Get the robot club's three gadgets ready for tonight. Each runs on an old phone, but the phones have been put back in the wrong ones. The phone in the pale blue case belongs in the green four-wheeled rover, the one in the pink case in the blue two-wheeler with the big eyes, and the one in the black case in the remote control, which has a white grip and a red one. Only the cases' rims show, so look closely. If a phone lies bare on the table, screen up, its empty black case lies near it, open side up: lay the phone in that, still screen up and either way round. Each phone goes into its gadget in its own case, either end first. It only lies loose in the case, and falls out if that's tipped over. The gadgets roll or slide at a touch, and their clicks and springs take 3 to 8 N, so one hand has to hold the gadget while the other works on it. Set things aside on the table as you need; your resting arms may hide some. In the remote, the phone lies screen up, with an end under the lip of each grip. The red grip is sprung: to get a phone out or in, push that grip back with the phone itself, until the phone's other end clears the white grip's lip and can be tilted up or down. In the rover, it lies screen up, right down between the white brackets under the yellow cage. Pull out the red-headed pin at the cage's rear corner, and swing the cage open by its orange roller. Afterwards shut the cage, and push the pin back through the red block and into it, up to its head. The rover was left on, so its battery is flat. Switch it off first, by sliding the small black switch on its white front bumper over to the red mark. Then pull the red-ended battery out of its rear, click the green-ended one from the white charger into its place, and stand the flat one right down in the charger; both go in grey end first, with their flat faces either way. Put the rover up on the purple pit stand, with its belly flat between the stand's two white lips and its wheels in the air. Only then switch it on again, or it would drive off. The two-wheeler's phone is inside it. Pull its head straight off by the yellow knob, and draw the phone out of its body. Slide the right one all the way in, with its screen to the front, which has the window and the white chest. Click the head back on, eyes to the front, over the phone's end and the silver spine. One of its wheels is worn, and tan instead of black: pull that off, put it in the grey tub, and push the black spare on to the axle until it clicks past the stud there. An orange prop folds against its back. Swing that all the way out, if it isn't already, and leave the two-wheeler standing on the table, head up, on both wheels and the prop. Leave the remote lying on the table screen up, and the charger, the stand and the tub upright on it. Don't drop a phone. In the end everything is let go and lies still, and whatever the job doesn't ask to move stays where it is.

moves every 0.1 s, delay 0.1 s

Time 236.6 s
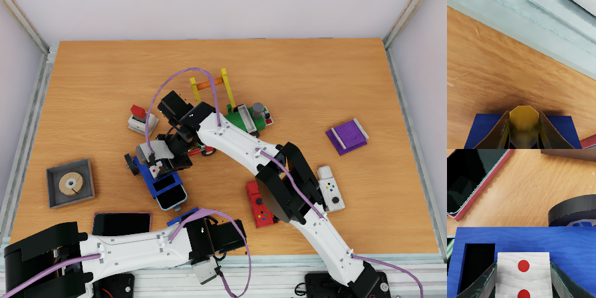C568 R455708321438569464450501587036 L482715279488596524412501452020

R500499503
R500499503
R500499502
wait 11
L500489500500500500490
L500478500
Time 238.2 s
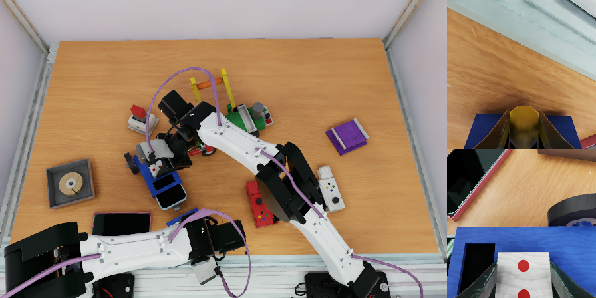C568 R454708322437569464451501587036 L481715279487596524412499452020

L494463502500498500490
L491448505501496498490
L485440507501493497490
L477439508501490498490
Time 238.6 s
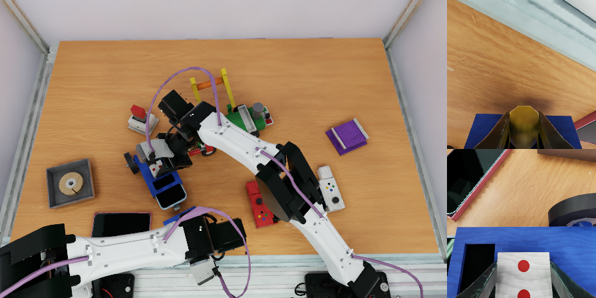C568 R454708322437569464451501587036 L480706279487596524412500452020

L465451511500486500490
L457461512499484501490
L465474508499487501490
L464481508500487500490
